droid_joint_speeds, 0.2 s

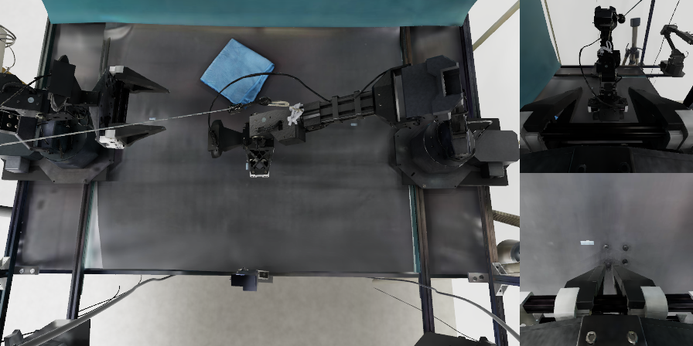R joints 1 30 0 0 60 0, -14 -14 17, 1 -1 -100, 100 2 1, 7. L joints -2 -55 68 -1 -12 0, -4 175 295, -2 -100 -1, -100 2 1, 69. Camera -268 -18 925, 22 1 -98, 1 -100 0

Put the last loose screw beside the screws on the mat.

[0.00, 0.02, -0.01, 0.01, 0.00, 0.00, 0.92, 0.00, 0.00, 0.00, 0.00, 0.00, 0.00, 0.01]
